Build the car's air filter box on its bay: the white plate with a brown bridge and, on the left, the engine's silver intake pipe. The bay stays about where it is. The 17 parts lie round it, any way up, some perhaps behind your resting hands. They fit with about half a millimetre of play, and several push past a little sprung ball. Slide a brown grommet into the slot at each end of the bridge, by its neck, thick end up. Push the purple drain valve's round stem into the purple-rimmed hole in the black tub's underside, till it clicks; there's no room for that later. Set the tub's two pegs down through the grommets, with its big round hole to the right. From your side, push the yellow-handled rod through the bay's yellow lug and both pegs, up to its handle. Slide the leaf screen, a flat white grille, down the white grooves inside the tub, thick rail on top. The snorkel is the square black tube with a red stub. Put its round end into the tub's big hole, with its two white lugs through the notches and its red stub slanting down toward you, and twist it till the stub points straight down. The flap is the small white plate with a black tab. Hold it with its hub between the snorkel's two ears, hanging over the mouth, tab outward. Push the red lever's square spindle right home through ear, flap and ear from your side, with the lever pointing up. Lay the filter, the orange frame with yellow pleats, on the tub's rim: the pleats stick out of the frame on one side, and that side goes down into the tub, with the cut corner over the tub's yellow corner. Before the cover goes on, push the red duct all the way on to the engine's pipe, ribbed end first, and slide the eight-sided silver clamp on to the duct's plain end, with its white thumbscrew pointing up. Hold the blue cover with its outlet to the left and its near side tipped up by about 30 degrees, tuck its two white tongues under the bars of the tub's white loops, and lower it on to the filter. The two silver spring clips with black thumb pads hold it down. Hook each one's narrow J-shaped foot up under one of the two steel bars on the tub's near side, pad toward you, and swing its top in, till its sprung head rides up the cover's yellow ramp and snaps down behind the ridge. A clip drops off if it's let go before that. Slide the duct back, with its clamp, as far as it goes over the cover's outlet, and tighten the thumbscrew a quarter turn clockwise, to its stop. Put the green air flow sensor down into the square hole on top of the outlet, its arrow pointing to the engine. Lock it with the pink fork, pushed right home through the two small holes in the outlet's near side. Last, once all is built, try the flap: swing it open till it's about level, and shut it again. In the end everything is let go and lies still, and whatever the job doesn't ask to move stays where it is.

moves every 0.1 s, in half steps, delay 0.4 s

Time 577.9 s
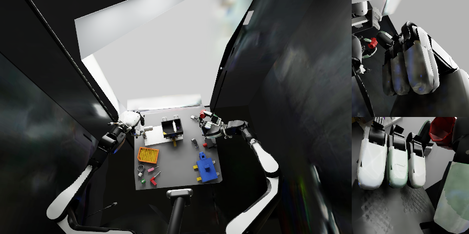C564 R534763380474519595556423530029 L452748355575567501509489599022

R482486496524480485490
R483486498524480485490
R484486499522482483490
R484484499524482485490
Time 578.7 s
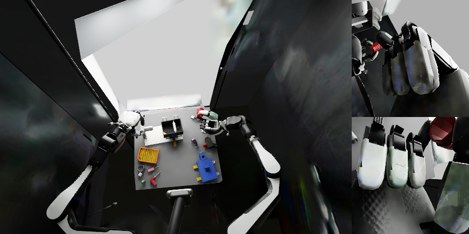C564 R529758379450496586529405513029 L452748355575567501509489599022

R474484495524480485490
R474486495524480485490
R474486495524480485490
R471484495524480485490
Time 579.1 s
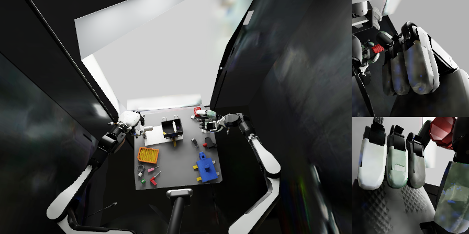C564 R525755378439490579518402501029 L452748355575567501509489599022

R471484495522480483490
R468484494522478483490
R468486494524478485490
R468486494524480485490
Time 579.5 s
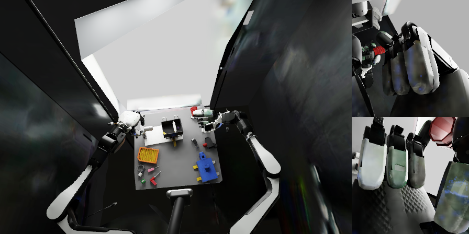C564 R521753377426486566506401485029 L452748355575567501509489599022

R467488493524480485490
R467486493522480483490
R464488492524480482490
R464486492525480483490
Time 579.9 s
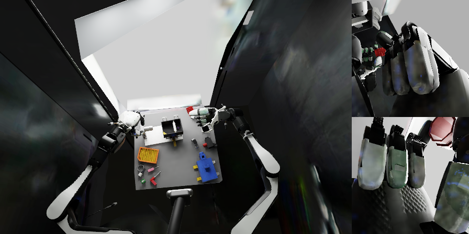C564 R516750376417486554498404471029 L452748355575567501509489599022

R463488491524480482490
R464490492524480482490
R463490491524480482490
R463490491522480483490
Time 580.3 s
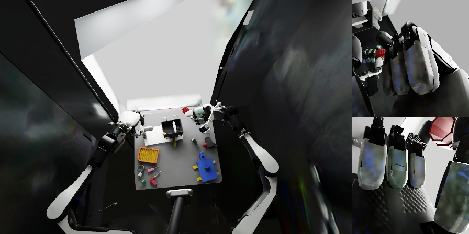C564 R510748374408489538491412453029 L452748355575567501509489599022

R462492489524480482490
R461492492525480483490
R462494489525480483490
R462496489524482482490
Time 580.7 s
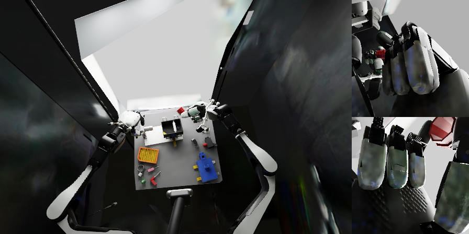C564 R505747373403497525487422439029 L452748355575567501509489599023

R462498489524482482490
R460498487525482483490
R460498487525480483490
R462500486526480481490
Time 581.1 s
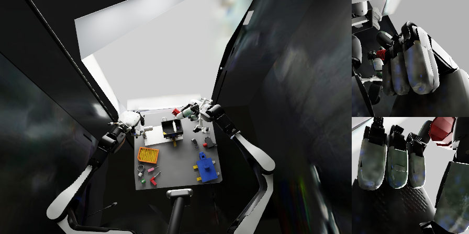C564 R499746372401505514486434426029 L452748355575567501509489599023

R463510488526482481490
R465522484523480480490
R464522482523480480490
R465522484523482480490
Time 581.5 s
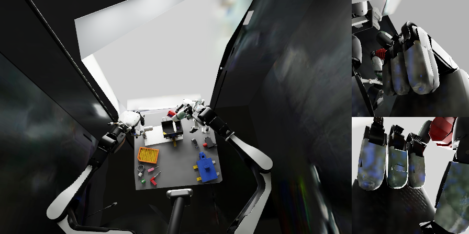C564 R493746370402518504488452413029 L452748355575567501509489599023

R464520485526480481490
R462522483525478483490
R464528482524480482490
R467532483524480482490
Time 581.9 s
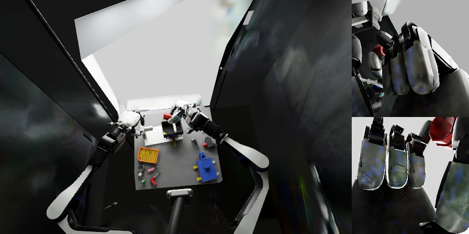C564 R488749369404529497492466406029 L452748355575567501509489599023

R468538484524478482490
R470540483522480483490
R479530486514486489490
R484526489508490491490
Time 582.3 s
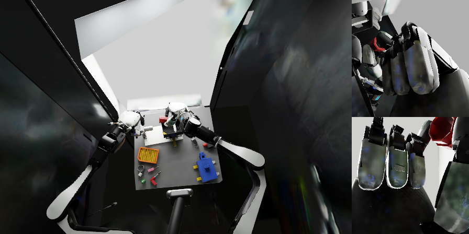C564 R482754367410544492502486401029 L452748355575567501509489599023

R490526493507492492490
R492524496507494492490
R493522498505494494490
R493518498504496495490
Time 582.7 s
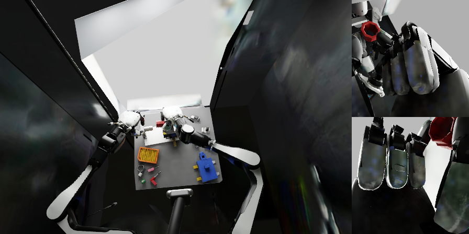C564 R478760365415552489511496401029 L452748355575567501509489599023

R492518496504496495490
R493518498504496495490
R495514496
R497504500
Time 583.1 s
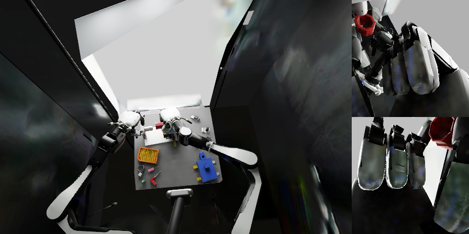C564 R477764365418556488515500401029 L452748355575567501509489599023

R498498501
hold
hold
hold
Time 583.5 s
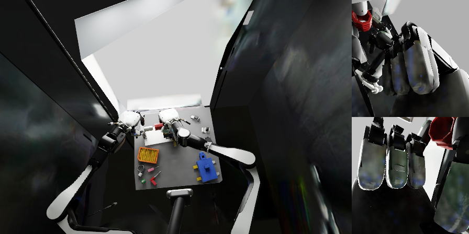C564 R476766364420558488516502401029 L452748355575567501509489599023

hold
R493498498500500503490
R488494497
R488494497500498503490
R486496498497500502490
R489502498
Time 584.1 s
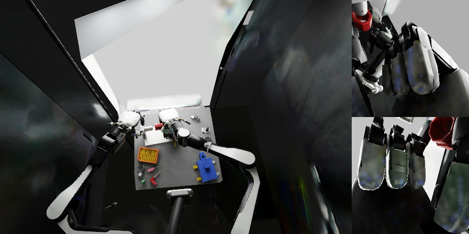C564 R476766364420558488516501401029 L452748355575567501509489599023

R494504499
R500506497
R503506498
R503504500
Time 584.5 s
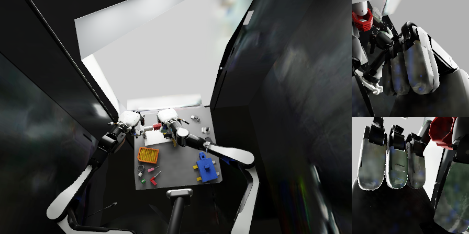C564 R473765364419557487516500401029 L452748355575567501509489599023

R502504499
hold
R502504499
hold
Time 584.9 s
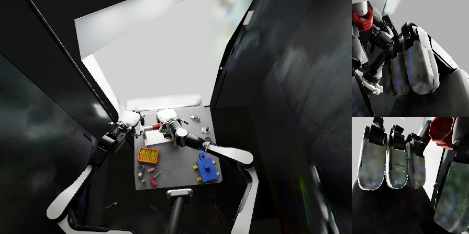C564 R473765364418556487516500401029 L452748355575567501509489599023

hold
hold
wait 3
R503506498
R506510498499502498490
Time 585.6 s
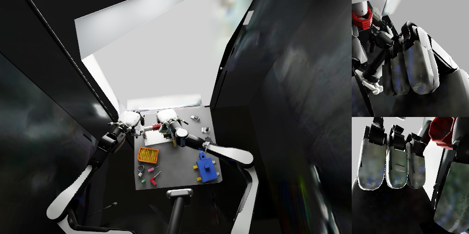C564 R473766364419556487516500401029 L452748355575567501509489599023

R506512498
R503506500
hold
R500496500
R498494501
R498496501
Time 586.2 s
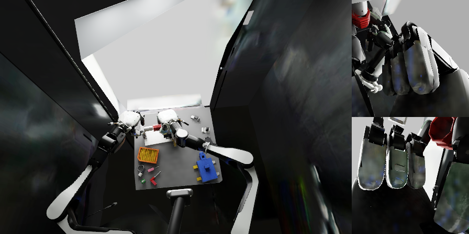C564 R474767363419557487516500401029 L452748355575567501509489599023

hold
R500496503
hold
hold
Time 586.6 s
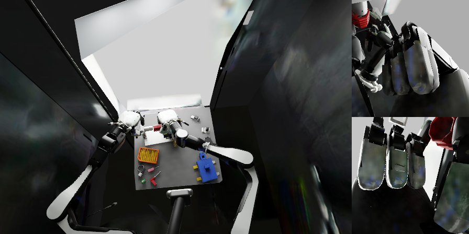C564 R474767363419557487515500401029 L452748355575567501509489599023

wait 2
R497494500501498502490
R494490502
R496492501
R498496501
R500502497
R499504496
R500506497
R502504499
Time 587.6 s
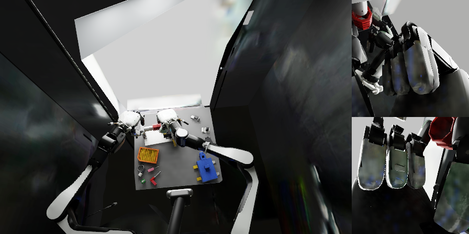C564 R473766364419557487516500401029 L452748355575567501509489599023

hold
hold
hold
hold
hold
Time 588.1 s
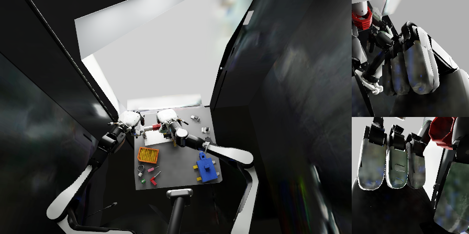C564 R473766363419556487516500401029 L452748355575567501509489599023

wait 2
R498498501
R498496501
R498496501
hold
R500500500
R500502500
hold
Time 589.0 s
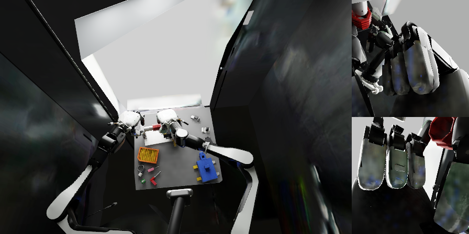C564 R473766363419557487516500401029 L452748355575567501509489599023

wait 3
R494498499
R488496501497500500490
R490498500
R488496501
R486496501
R490498500
R493500498
hold
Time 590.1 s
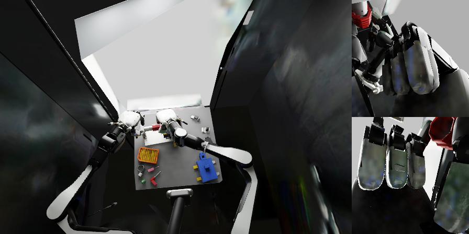C564 R472766363419557486516499401029 L452748355575567501509489599023

hold
hold
hold
R490496500501500502508
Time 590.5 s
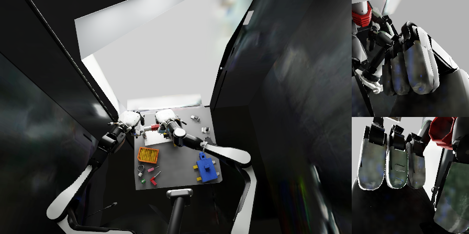C564 R471767363419557486516498401029 L452748355575567501509489599023

R483492500
R478492497
R478494497
R483494498
R482494499
R482494499
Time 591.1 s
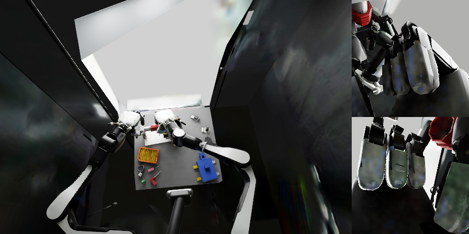C564 R469767363419557486516499401029 L452748355575567501509489599023

R482492499
R489496498
R496500498
hold
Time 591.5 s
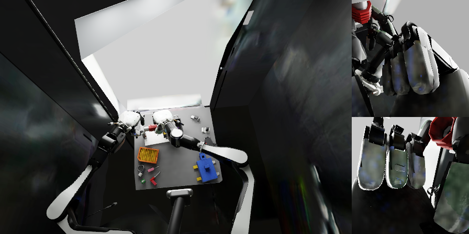C564 R467767363419557486516499401029 L452748355575567501509489599023

hold
hold
hold
R490496500
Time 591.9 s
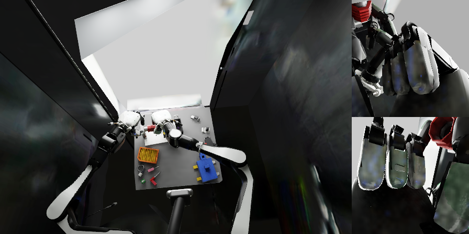C564 R466767362419557486516499401029 L452748355575567501509489599023

R483494498
R483494498
R480494497
R479494496
R479494496
R482494496
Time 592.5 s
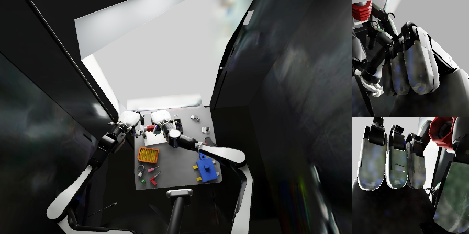C564 R465767362419557486516499401029 L452748355575567501509489599023

R482494496
R486496495
R491500494
R492500496
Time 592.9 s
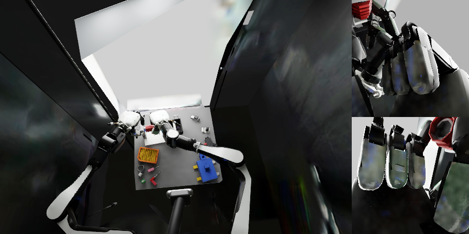C564 R463767362419557487515499401029 L452748355575567501509489599023

R492498496
R494498495
R494500495
R493500498
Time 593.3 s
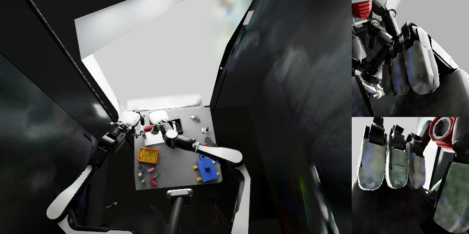C564 R462767362419557487515499401029 L452748355575567501509489599023

R495500496
R494500495
R494498495
R495498496
R495500496
R495500496
R495500496
R495498496
R492498499500500500504
R489500498
R492504496
R501508494
R504508495
R502502499
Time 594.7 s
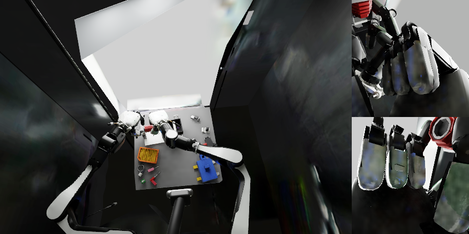C564 R461767362419557487515500401029 L452748355575567501509489599023

R499500498
hold
hold
hold
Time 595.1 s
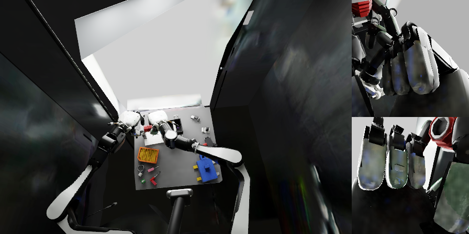C564 R461767362419557487516501401029 L452748355575567501509489599023

hold
R502502499499500498527
R502500499499500498527
R500500500500500500519
R501500502500500500512
R502500503500500500509
R502500503502500499507
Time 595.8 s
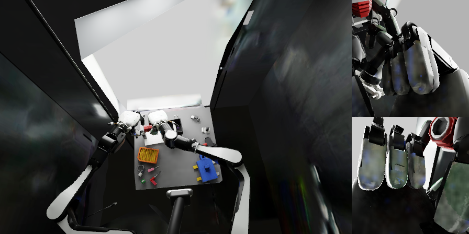C564 R461767361419557487516499401038 L452748355575567501509489599023

R502500503502500499506
R502500503502502499505
R504500502500502500505
R514486505501500502505
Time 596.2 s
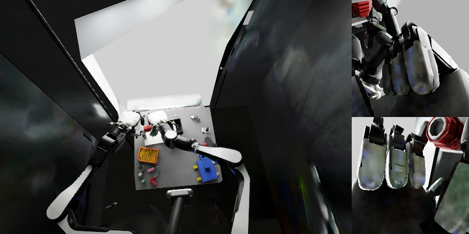C564 R461767361419556486516499401045 L452748355575567501509489599023

R526470508
R537464509
R542466513
R533486510
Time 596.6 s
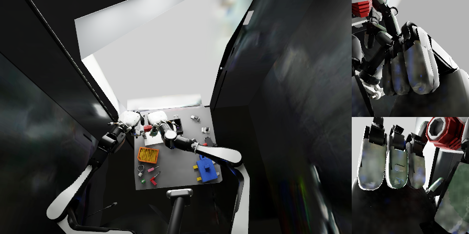C564 R461766361419556486516499401046 L452748355575567501509489599023

R519500508
R508502504
hold
hold
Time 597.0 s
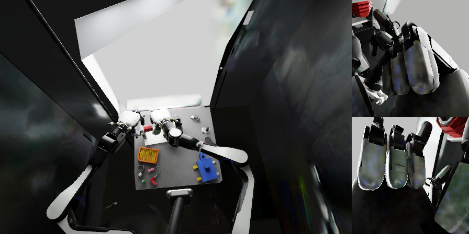C564 R466761362418556486516500401046 L452748355575567501509489599023

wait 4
R513474500
R524444502
R522444506
R529442508500500503500
R540444503499498498500
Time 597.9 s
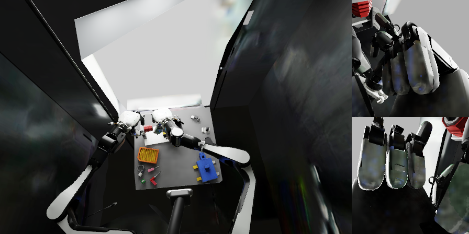C564 R467761362419557486517499401046 L452748355575567501509489599023

R540442503
R546438505498500497500 L515508504501508504500
R554442502495498494500 L533518507500514510500
R550444503495498496500 L542520509497514510500
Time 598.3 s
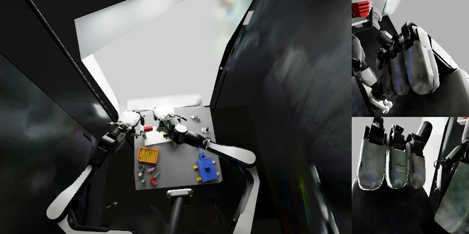C564 R472750361420557484519499402046 L452748355575567501509489599023

R555448503496498495500 L556522508497518510500
R562452503496498495500 L562522506499522508500
R564456505496498495500 L559522508500520510500
R568462504495498494500 L563522507499520508500
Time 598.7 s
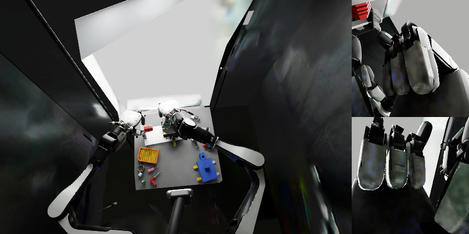C564 R481739362423561481522497402046 L455749356571571498515488598023

R570466500495496494500 L568524507500522510500
R568470501494498495500 L565522503499520506500
R573476500494498495500 L570522503500522507526
R576482498495496494500 L571522504500522507526
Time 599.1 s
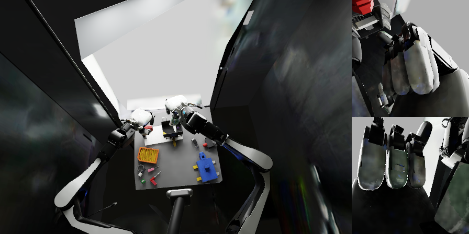C564 R491731362427565477525495403046 L464753358565575490528489595023

R573484497496498495500 L570520503500520507520
R575492496495498494500 L573522500500520507513
R578498496495496494500 L573524500502522509509
R572500496495496494500 L572522499502520506506
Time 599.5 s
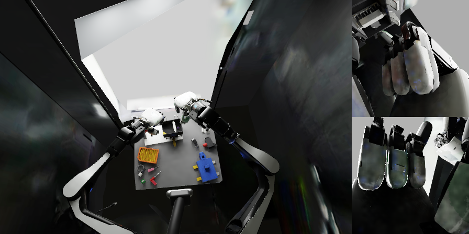C564 R506726361434569472530490405046 L476757359557580482543489590036

R576506498495498494500 L573522497502520506505
R576510495495498494500 L573522497502520506505
R574512495494498495500 L572520496502520506505
R574518495495498494500 L574522495502520506500
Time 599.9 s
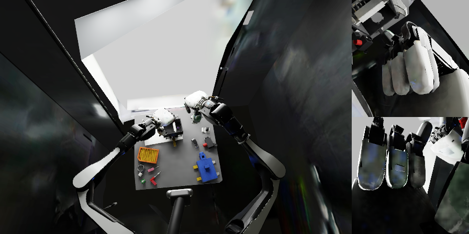C564 R519725360440573468534487407046 L489760360550583476555490583044

R575524496495496494500 L575524493502520506500
R571524494496496495500 L571524494502518506500
R568530494495498496500 L571524491504518505500
R568536494495498494500 L568524491504518505500
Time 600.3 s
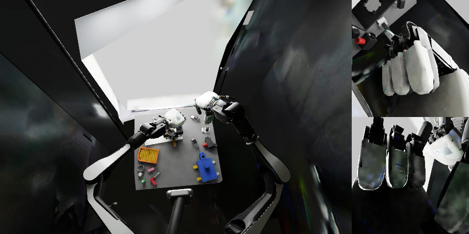C564 R533727359445576464536483408046 L501764360542587474566490574045

R570540493494498492500 L570526490502518503500
R545528493494500495500 L547516492501512502500
R544530495496502498500 L549518488500512503500
R553536497499498496500 L559524488504516505500
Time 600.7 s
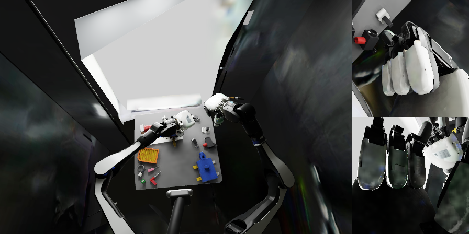C564 R545733359451578461539480410046 L513768360535589472575491566045

R558538497 L563528490506516505500
R564544495 L568530484504518505500
R560546497 L567530479505518504500
R554544495 L561528481504516502500
